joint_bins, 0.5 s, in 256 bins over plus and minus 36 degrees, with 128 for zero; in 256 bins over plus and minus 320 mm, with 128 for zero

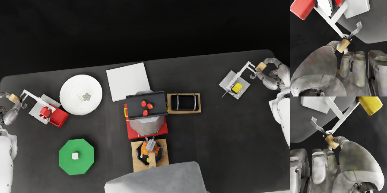R joints 22 -52 71 67 -81 -9 -3, 544 -486 126, 68 43 -60, -53 85 0, 14, tips -38 -84 194, -37 -106 194, -19 -77 100, 0 -79 94, 19 -84 81. L joints 28 -53 65 69 -81 -7 -10, 567 451 127, 63 -45 -63, 56 83 -2, 15, tips -40 86 193, -39 109 194, -17 76 101, 2 78 95, 21 81 85. Camera 181 25 1073, 32 -5 -95, -16 -99 0

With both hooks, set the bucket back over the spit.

140 137 121 118 121 128 128 0 128 128 128 128 128 128 128 128 128 128 128 128 128 128 128 138 138 122 118 121 128 128 0 128 128 128 128 128 128 128 128 128 128 128 128 128 128 128
